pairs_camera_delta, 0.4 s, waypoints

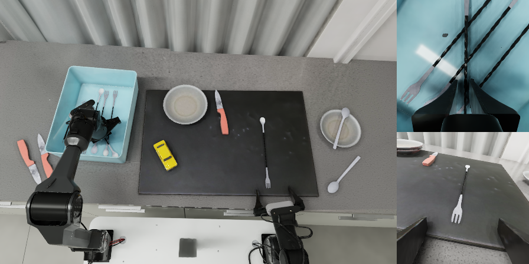R 245 196 900, -8 -72 69, 99 -14 -3, 100. L -334 11 958, -13 23 96, 83 -51 23, 14. Camera 921, 3 -38 -93

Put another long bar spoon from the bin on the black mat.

R: position x=+0 y=+0 z=+0 | L: position x=+3 y=+7 z=+5 rotation rx=-1.5 ry=+0.1 rz=-0.6 grip=-14
